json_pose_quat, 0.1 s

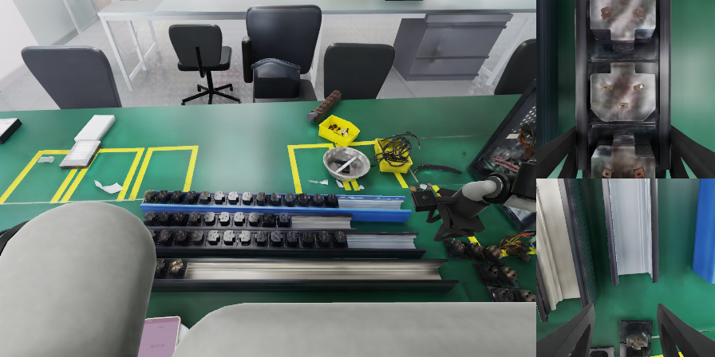R 421 -348 123, 4 17 -98, 100 -8 3, 49. L 350 479 48, -1 -43 -90, -100 1 1, 62. Base. Camera 62 60 670, 70 0 -72, 0 -100 0
{"right": {"position": [0.421, -0.348, 0.123], "rotation": [0.050, -0.732, -0.675, -0.073], "gripper": 0.049}, "left": {"position": [0.350, 0.479, 0.048], "rotation": [0.160, 0.689, -0.691, 0.153], "gripper": 0.062}, "base": [0.000, 0.000, 0.000]}

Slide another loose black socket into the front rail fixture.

{"right": {"position": [0.424, -0.366, 0.124], "rotation": [0.055, -0.727, -0.681, -0.076], "gripper": 0.050}, "left": {"position": [0.352, 0.478, 0.050], "rotation": [0.159, 0.688, -0.691, 0.157], "gripper": 0.021}, "base": [0.000, 0.000, -0.001]}
